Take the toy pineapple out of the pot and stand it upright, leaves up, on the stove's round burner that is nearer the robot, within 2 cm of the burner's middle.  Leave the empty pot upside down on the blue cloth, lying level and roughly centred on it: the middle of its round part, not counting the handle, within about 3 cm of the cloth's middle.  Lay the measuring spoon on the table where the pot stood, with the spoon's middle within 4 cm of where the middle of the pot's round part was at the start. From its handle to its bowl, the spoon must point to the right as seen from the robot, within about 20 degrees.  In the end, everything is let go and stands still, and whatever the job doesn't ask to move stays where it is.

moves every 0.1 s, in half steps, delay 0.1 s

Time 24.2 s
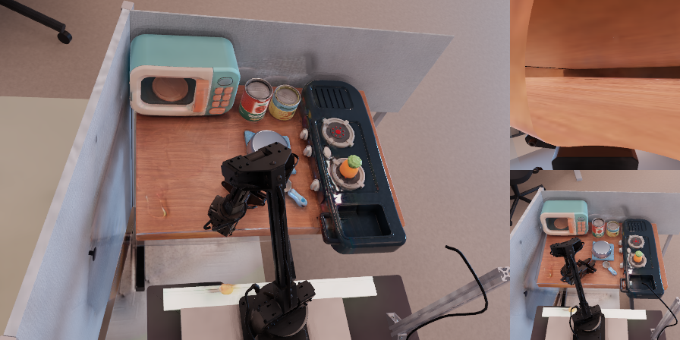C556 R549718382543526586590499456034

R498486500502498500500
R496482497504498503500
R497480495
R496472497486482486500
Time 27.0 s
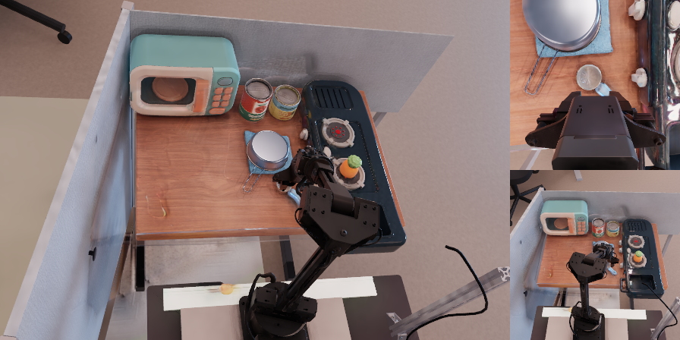C556 R564709376507599514403510479035

R510502500453402475500
R504502503450400480500
R502502502448402484500
R491502505465434491500
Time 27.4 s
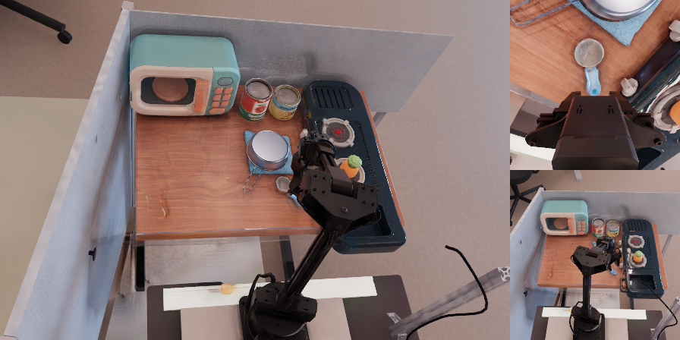C556 R570709373522597487439503421035

R487502506484466496500
R487500506494482497500
R487498506498488498500
R485498506500490498500
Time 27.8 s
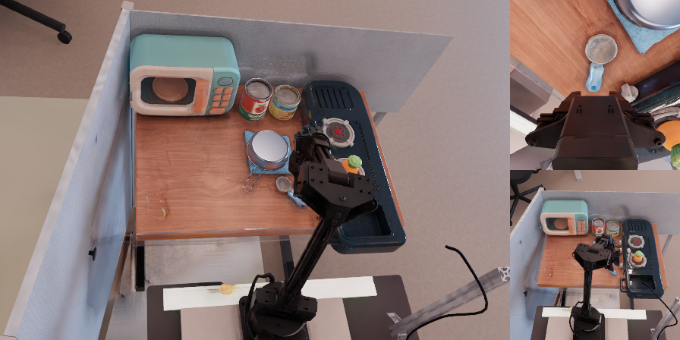C556 R570710373525595483448498415035

R485496506500492500500
R485496504500492500500
R487498504500492500500
R489498504500492500500
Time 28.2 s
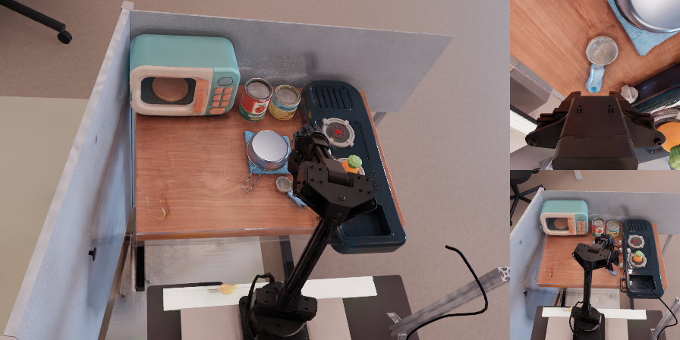C556 R569710373525595483450498414035

R493498503
R496498501
hold
hold
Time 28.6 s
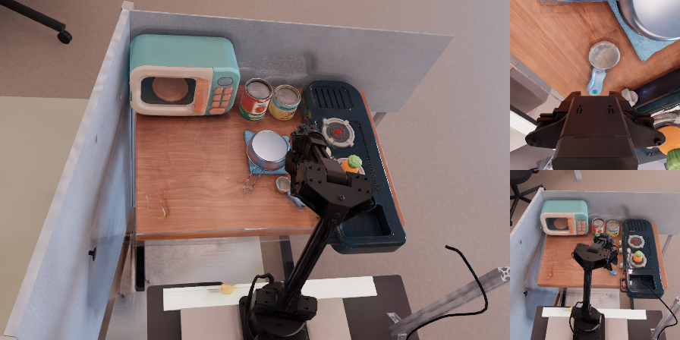C556 R569710373526595483452498412035

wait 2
R500518500
R500530500
R498534498502502500500
R499530496
R499524496
R498520498
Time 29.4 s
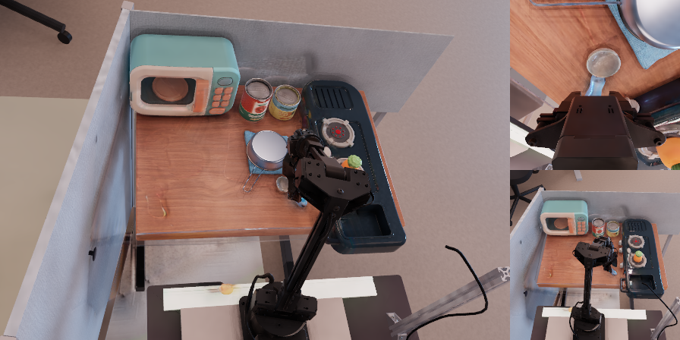C556 R569715374526595485452499412035

R498520498
R500520498
R501518496
R499514496
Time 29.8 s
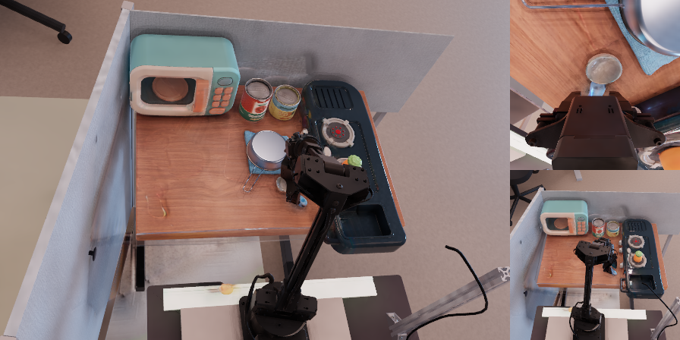C556 R568718374526595484452499412035

R501514496
R500510498500500500474
R500506498498502500474
R500504498500502500485
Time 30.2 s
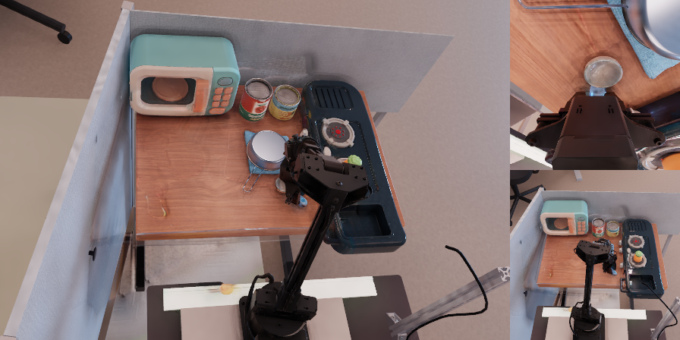C556 R568719373526595484452499412020

R498504500500500500490
R500504498498502500490
R500504498500502500490
R500504498
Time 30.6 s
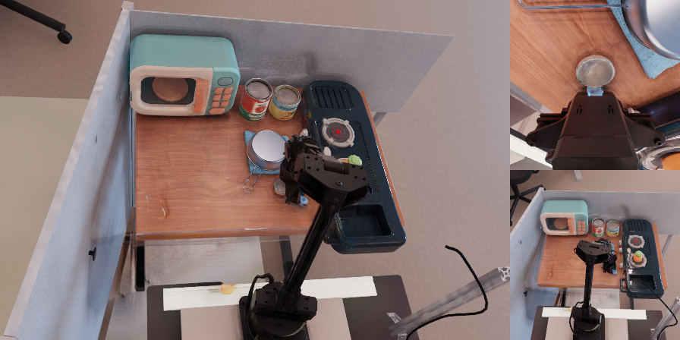C556 R568719373526595484452499412020

hold
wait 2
R498468502
R493432507504500501490
R472422512506518501490
